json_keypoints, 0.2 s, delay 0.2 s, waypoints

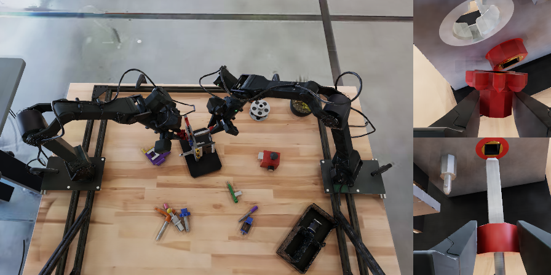R 153 3 89, -40 59 -70, 92 29 -27, 26. L 132 121 83, -4 -61 -79, -100 5 1, 20. Camera -300 14 1030, 41 1 -91, 1 -100 0
{"right": {"points": [200.4, -67.7, 173.9, 131.8, -3.7, 95.7, 173.9, 9.7, 83.1]}, "left": {"points": [136.6, 193.5, 177.8, 112.3, 121.5, 82.7, 152.2, 119.6, 82.4]}}

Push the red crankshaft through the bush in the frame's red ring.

{"right": {"points": [202.1, -72.1, 174.1, 144.4, -4.3, 93.0, 162.6, 1.5, 87.3]}, "left": {"points": [136.8, 193.3, 177.7, 122.5, 120.9, 82.6, 142.5, 119.9, 82.4]}}
